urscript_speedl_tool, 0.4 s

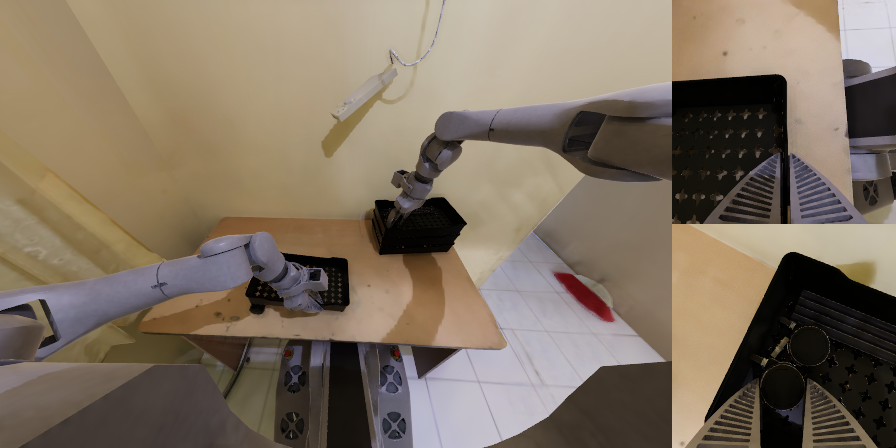R 237 520 589, -12 97 21, 89 1 46, 46. L -56 619 290, 35 93 9, -2 10 -100, 6. Base. Camera 670, 0 67 75, 100 0 0

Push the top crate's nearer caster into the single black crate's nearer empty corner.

speedl(in_tool([0.022, -0.010, -0.166, 0.07, 0.01, 0.00]), a=5) # right
rq_move(204) # right
speedl(in_tool([0.054, -0.044, -0.107, 0.00, 0.56, -0.01]), a=5) # left
rq_move(255) # left
set_base([0.000, 0.000, 0.000])
